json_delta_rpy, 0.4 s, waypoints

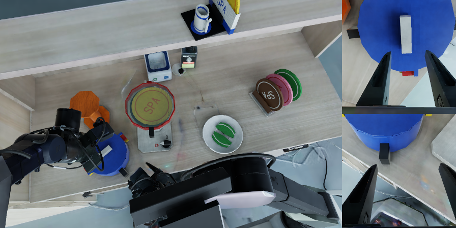R 239 71 87, 75 37 -55, 44 -90 0, 70. L 339 176 109, 9 -20 -98, -93 -36 -1, 39. Camera 140 0 792, 34 -12 -93, -32 -95 0

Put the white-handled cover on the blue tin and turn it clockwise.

{"done": true}
